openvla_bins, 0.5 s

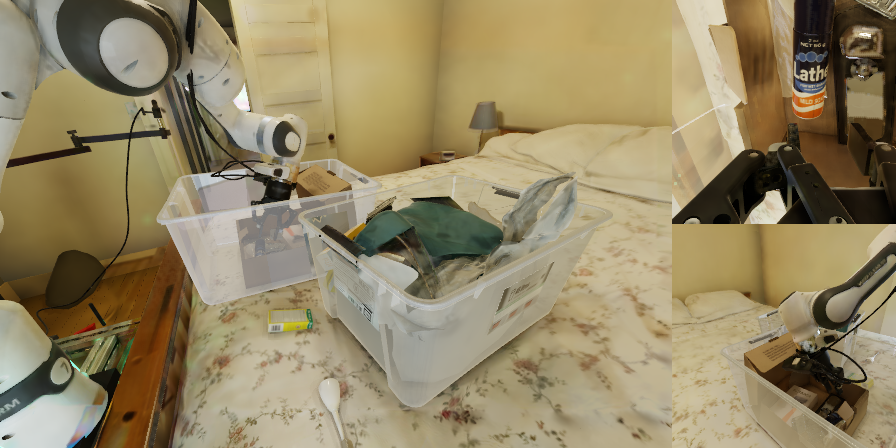R -204 33 809, -26 96 10, 92 22 34, 42. Camera 431, -8 -89 -45

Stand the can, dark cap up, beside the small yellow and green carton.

128 130 129 128 128 128 119
